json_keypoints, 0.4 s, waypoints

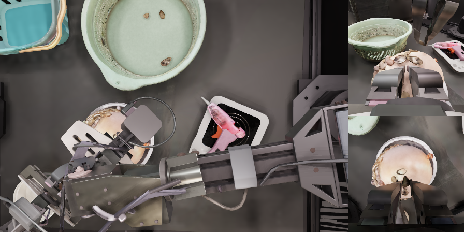R -58 29 173, 12 10 -99, -69 -71 -15, 12. L -85 94 154, 72 -64 -27, -66 -75 0, 2. Camera 22 -132 689, -3 8 -100, 0 -100 -8
{"right": {"points": [-72.1, 17.6, 291.8, -47.1, 40.6, 175.6, -68.9, 18.2, 170.8]}, "left": {"points": [-171.9, 170.6, 186.3, -92.4, 86.1, 153.6, -78.0, 102.4, 153.6]}}

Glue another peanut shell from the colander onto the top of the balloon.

{"right": {"points": [-75.9, 27.6, 287.5, -51.2, 51.1, 171.8, -69.0, 33.4, 167.2]}, "left": {"points": [-171.8, 170.7, 186.5, -92.7, 85.8, 153.8, -77.6, 102.9, 153.8]}}
